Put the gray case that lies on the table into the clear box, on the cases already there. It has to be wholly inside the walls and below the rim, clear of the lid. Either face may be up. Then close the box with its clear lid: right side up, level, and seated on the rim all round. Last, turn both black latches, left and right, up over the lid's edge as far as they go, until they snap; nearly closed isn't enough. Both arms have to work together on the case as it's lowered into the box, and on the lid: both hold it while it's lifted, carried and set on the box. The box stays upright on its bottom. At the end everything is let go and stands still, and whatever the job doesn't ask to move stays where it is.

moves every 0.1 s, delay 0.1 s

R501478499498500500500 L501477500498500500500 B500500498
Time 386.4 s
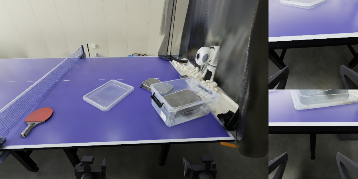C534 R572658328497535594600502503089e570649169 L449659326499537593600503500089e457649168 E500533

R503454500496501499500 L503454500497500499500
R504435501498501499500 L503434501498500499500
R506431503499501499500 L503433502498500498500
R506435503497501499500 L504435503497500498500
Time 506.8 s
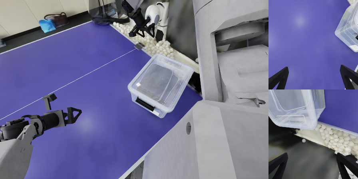C558 R524617429554584491443544569090e532490373 L431637305534574558592461496090e429579168 E420556

R507507498498502501500 L528496512501506499500
R509507498498503501500 L531497512501506499500
R511508498497504501500 L536499513500507498500
R509507498498503501500 L530499511500506498500
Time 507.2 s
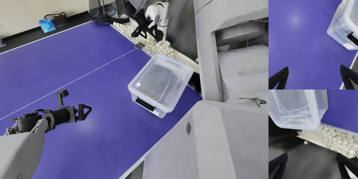C558 R527619428553584488445545570090e533491374 L439634309539573556591460489090e429579171 E420556

R508508498498503501500 L531501510500505498500
R510508497497503501500 L534502510500505497500
R512510497497504501500 L539502512500506497500
R510508498498503500500 L530502510500505498500
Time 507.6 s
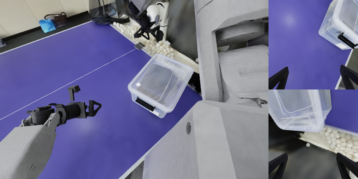C558 R533621427552583482448548571090e536492375 L452634314545571553589457482090e429581177 E420556

R509509498497503501500 L532501510499505497500
R512509497497504501500 L534502510499504496500e501503517
R514510498497505501500 L534503511500504496500e501503517
R516512497496505501500 L537503512500504496500
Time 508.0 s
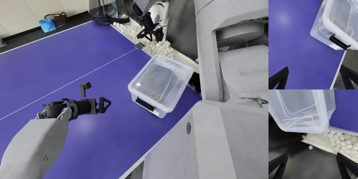C558 R538624426551582477452550572090e538495377 L464635317551570550585453478090e430583182 E420556

R516513497496505502500 L538502514500503496500
R515512497497505501500 L536502512500502495500
R517513496496506501500 L537504511499502494500
R519515496496506502500 L537506511499501494500e507514516
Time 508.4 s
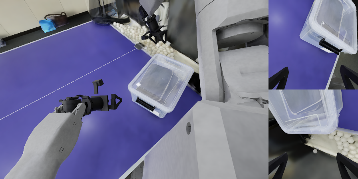C558 R545627425549582469457554572090e542498379 L477635322557567549582448476090e432586188 E420556

R518515496496506502500 L534505511499500494500e506511515
R522517495495507501500 L535506512499498493500
R523519495495508502500 L534508512500497492500
R522519495496507502500 L535509510500497492500
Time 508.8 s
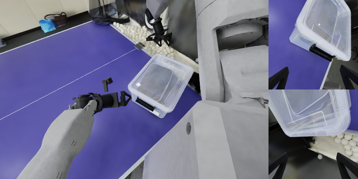C558 R553632424544580460463557573090e546503381 L489637326561562550578441479090e435591193 E420556

R514513496497504501500 L523507506500498495500
R509510497497503501500 L518504505500498495500
R508510499497504502500 L515504506500498496500e505508505
R510509500498504501500 L516504506500498496500e505508506
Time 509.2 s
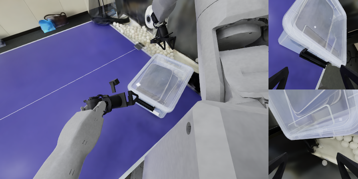C558 R560636422541579454467560572090e549507383 L496639328563558552574435482090e439598194 E420556

R510510498498503501500 L516504505500498496500
R507509497498503501500 L513503504500498497500
R505508498498503501500 L511504504500499497500
R505507500 L510502504
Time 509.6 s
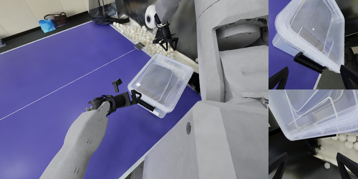C558 R564638422539577450470562572090e551510384 L500640330564556553572432484090e440600195 E420556

R504507499499502501500 L510502504500499498500
R505507498 L510503504500499497500
R504506499499502501500 L508503503
R501504500 L505501502
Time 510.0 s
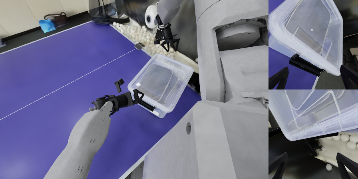C558 R566640421538577448471563572090e552511384 L503641331565554553570430485090e442602196 E420556

R499503501 L502501502
R498502501 L502501501
R498502500 L502501501
R499502500 L501501502
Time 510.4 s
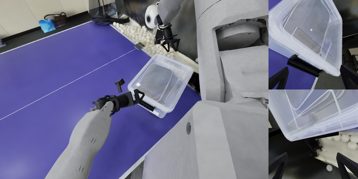C558 R566640421537577448471563572090e552512384 L504641331565554554570430485090e442603196 E420556

R500502500 L501501501
R500502500 L502501501
R500502500
R500502500
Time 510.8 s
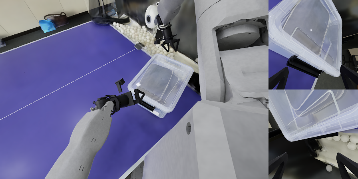C558 R565640421537577448471563572090e552512384 L504640331565554554570430485090e442603196 E420556

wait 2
L499502500
R500502500 L500502500
Re499501500
Re497500500 L500502500
R501501499501500500500e494498499
R502500500502501500500e490496499
Re487496498
R501499500502501500500e483495498
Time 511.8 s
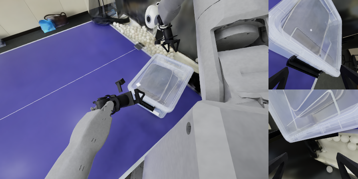C558 R566640421535578448472562573090e550512384 L504640331565554554570430485090e442603197 E420556

R500500499503501500500e481495498
R501500498503501499500e479495498
R500500499503501499500e477497498
R500501499503501499500e476499498
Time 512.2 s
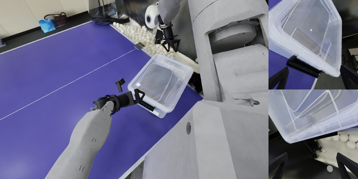C558 R565640421533580450473559576090e542510384 L504640331565554554570430485090e442603197 E420556

R501501499503502499500e475500498
R501503499503502499500e475501498
R500503499503501498500e475502497
R499504498503500499500e477503497
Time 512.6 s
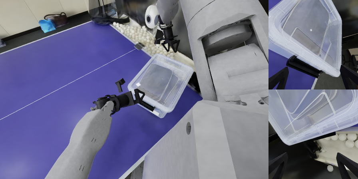C558 R565641421533582453476556579090e534509383 L504640331565554554570430485090e442603197 E420556

R499504498503500499500e478503497
R500504498e481504498
R500504499502501499500e484505498
R500504499e488504498
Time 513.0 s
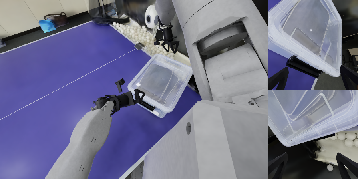C558 R564642420533583455476553581090e528510382 L504640331565554554570430485090e442603197 E420556

R500503499e492503499
R499503499e495502499
R498503500
R498502500 L500502500
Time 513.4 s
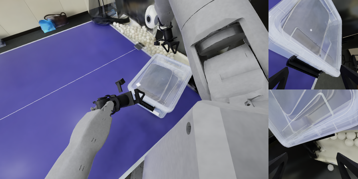C558 R565642420533583455477553582090e525511382 L504640331565554554570430485090e442603197 E420556

R498502500
R499502500
R499502499 L499502500
R500502499
R500502500 L500502500
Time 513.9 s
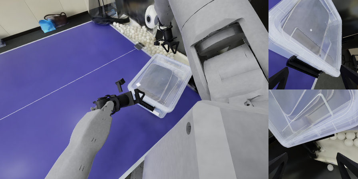C558 R564642420533583455477553582090e525512382 L504640331565554554570430485090e442603197 E420556

R500502500 L500502500
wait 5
R498511499496500499500 L501513502502500497500
R497519499492500499500 L502523505504501495500
R499518500493500499500e531519511 L500524504502500496500
R508516497494501498500e538516510 L501520503501500497500e515522499
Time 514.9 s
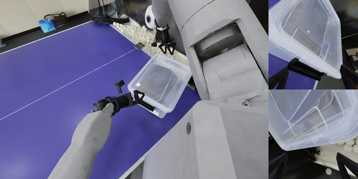C558 R562646420534580451476558578090e529515384 L504647332568549554566427483090e445606197 E420556

R503514497494501499500e537516509 L502513505503500496500e516523499
R495517498495501501500 L503514504502500496500
R496513498495501501500 L503518501501501497500
R502507500e518510503 L501509502
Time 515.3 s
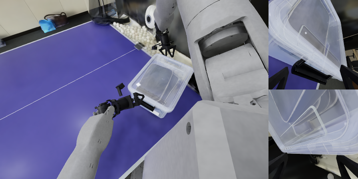C558 R562651418534575444477565573090e539520387 L506652333571543555562424479090e449612197 E420556

R503506500e518507502 L500506503500499499500e510514499
R498508496498501500500 L502505504e513517499
R497509495 L505509502
R499509496498500500500 L506514500499500499500
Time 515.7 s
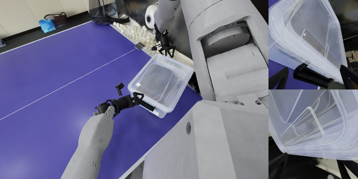C558 R561652418534574442477566572090e543523387 L506652335571542557561424479090e452615197 E420556

R502508496498500499500 L504509502
R503506497e511508501 L502505502500500499500
R503504498e510505501 L500502502e506508500
R499503499 L500502501e505507499
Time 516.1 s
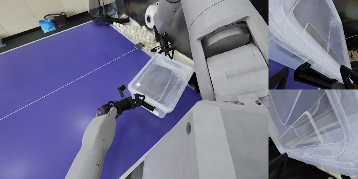C558 R562654417535573441478567570090e545525388 L507655335571541557561423480090e454617198 E420556

R500502500 L501503500
L501503499
L499502499
L499502499
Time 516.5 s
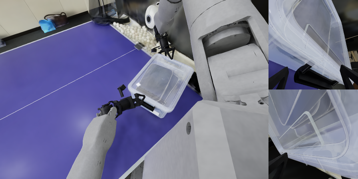C558 R562654417535573441478568571090e546525388 L507655336571541557560423480090e455618198 E420556

L499502500
L499502500
hold
R500502500 L500502499
R500502500 L500502499
R500502500
R500502499
R500502499
R503502498 L504502499
R507502496 L508502497
R509502494 L509501496
R509502493 L511501496
R504501495501500501500 L507501494500500501500
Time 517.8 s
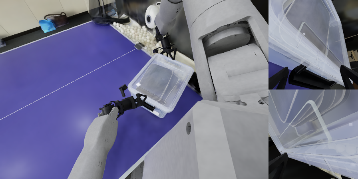C558 R566655414536572441479568570090e546524388 L510654335572541556561423479090e455618197 E420556

R502498498503500501500 L504501492500501502500
R501496499504499501500 L500499491501501502500e499503492
R501494499504499500500 L500498490501502503500e497501492
R500492499504500500500 L500496489500503504500
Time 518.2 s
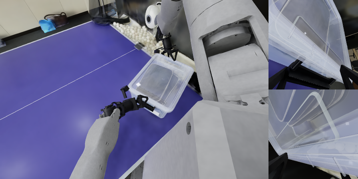C558 R567654415535577446478562575090e544520387 L511654332570544556564426478090e454618195 E420556

R501491499505500501500 L499493491500504505500
R500489499506500501500 L499490492501505507500
R499488498507499501500 L499488494502504507500
R497487496508499501500 L501487495502504507500
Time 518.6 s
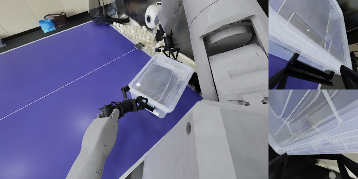C558 R568651416534583455477554581090e541513385 L510651329569551552569432475090e451615194 E420556

R496486494508500502500 L502487496501505508500
R495486493508500502500 L502488498501505508500
R494487493508500501500 L503488500502504508500
R495492495504500501500 L503493501502503505500e491488506
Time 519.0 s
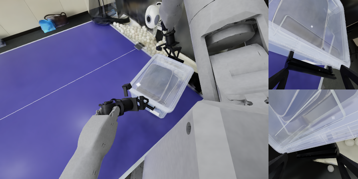C558 R568646415532589466476542588090e538505381 L509646327566557549574440470090e447610195 E420556

R497497496 L503497501e494492504
R499501498
R500502499
R500502499 L502500501
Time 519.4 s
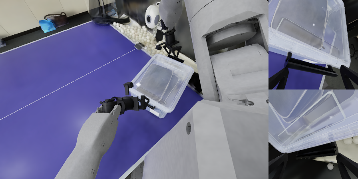C558 R567644415532589467476541588090e536502380 L510646327565558548575442469090e445607196 E420556

R500502499
R500502499
hold
R500502499
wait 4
R501501501500507496500 L500503495502502504500
R503501503499514493500 L499505489504505509500
R506503501498517492500 L500509484504508513500
R507506500499517492500 L499511485504508514500
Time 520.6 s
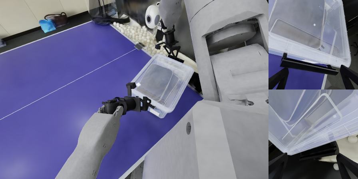C558 R566644414531587461493543590090e537504381 L513646325563561547577450461090e444605196 E420556

R507506498498517491500 L498512487505507514500
R506506498497517492500 L501512488505507513500
R504506498497516493500 L502511490505506512500e500503496
R505505497497515493500 L502510492504506511500e503508496
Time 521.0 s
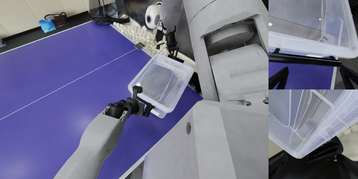C558 R568646412529581450520547586090e539509383 L514649321556568547580469449090e441601196 E420556

R501503494498508496500 L505506498501503506500
R495500492 L506504503
R493497492 L503501507
R492494495 L505499508e508511507
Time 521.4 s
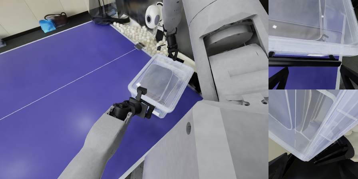C558 R569646408528579445528548583090e540511384 L516650322554570547580474446090e442603197 E420556

R491494495 L504499508e509512506
R491495493 L505500508
R492496494 L504500506
R491497493 L505499506
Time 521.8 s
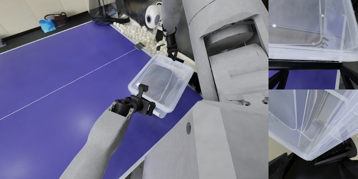C558 R567644407530579447528546585090e537507382 L517649325553571546581473447090e445605200 E420556

R491499492 L505499507
R491499492 L506499507
R491500492 L506500507
R489499490 L507500509
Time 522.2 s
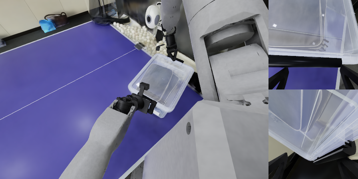C558 R567644406531580449528544585090e536506382 L518648326553572545581474447090e446605202 E420556

R488499487498502502500 L509499510
R487498486496502502500 L509499508
R486498485495502503500 L509498506
R485498485494502503500 L508498504
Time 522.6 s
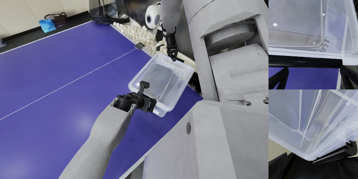C558 R568644406532582452527540587091e536505381 L518648328552572545581474448089e446605203 E420556

R485498485494502503500 L508498504
R485498485493503503500 L508498504
R485498485493503503500 L508498504
R485498485493503503500 L508499504
R485498485493503503500 L508498504
R485498485493502503500 L508498504
R485498485493502503500 L508498504
R485498485493503503500 L508498504
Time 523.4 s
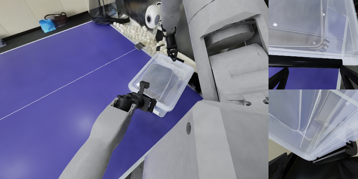C558 R568644406533581452527540587091e536505381 L518648328552572545581474448089e446606203 E420556

R485498485494503504500 L508498504
R485498485494503504500 L508499504
R485498485493503503500 L508499504
R500500500500500500500 L500500500500500500500 B500500500
hold
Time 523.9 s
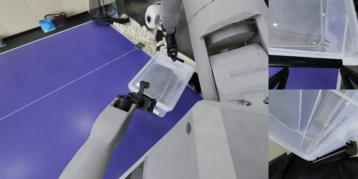C558 R568644406533582452527540587090e536505381 L518648328552572545581474448089e446605204 E420556

R498500498
R497500498
R497500498
R497500498
R497500498
R497500499
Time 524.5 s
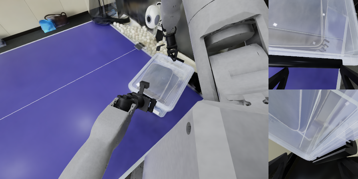C558 R568644406533582453527540588090e536504381 L518648328552572545581474448089e446605203 E420556

R498501498
R498501498
R502500503 L496501494
R505500508 L491500488
R507495510 L488495484
R509492512 L486491483
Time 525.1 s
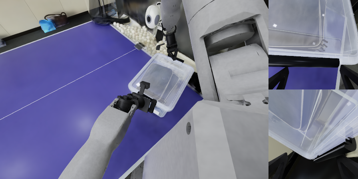C558 R567642407531581450527543586090e535503381 L519646326554571546580474446089e445604202 E420556

R508483510503499499500 L483485485
R507475510503499499500 L485479486
R503470510504498499500 L487475486e484480490
R503471510504498499500 L487475487e482475492
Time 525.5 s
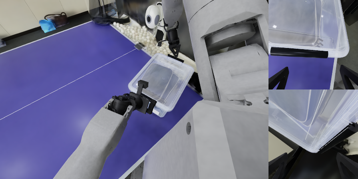C558 R568633407530580449528544585090e533499378 L516636322554570546580473447089e441600198 E420556

R503484508503498499500 L487487491
R505496509504499498500 L489499495
R506504507503499499500 L494507495
R507505506503499499500 L494509494
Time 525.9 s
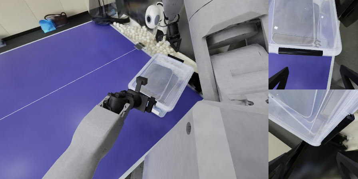C558 R567627408531581449528543586090e531494376 L514630320554570547580474446089e438595197 E420556

R508505507503499498500 L494507495
R508505507503499498500 L494507495
R506504505 L495505497
R504502503 L497504499
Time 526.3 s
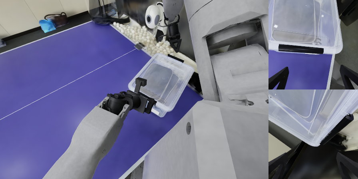C558 R568628408531581450527542586090e532495376 L513631319553571546581474447089e438595196 E420556

R502501503 L499503499
R501501503 L500502499
R500502502 L500502500
L499502500
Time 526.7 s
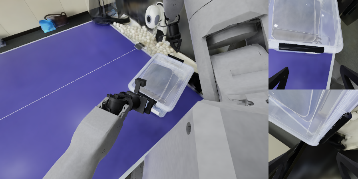C558 R568628409532581451527541587090e532495376 L513632319553572546581474447089e438595196 E420556

hold
hold
hold
hold
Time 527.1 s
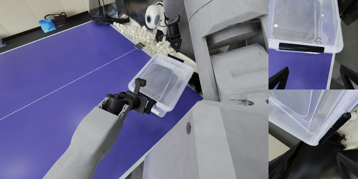C558 R568628409532581451527541587090e532495376 L513632319553572546581474447089e438595196 E420556

hold
L500502500
hold
hold
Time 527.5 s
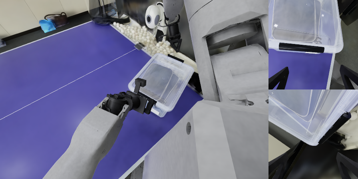C558 R568628409532581451527541587090e532495376 L513632319553572546581474447089e438595196 E420556

hold
hold
hold
hold
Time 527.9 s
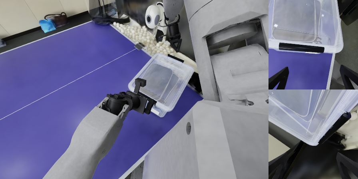C558 R568628409532581451527541587090e532495376 L513632319553572546581474447089e438595196 E420556

done
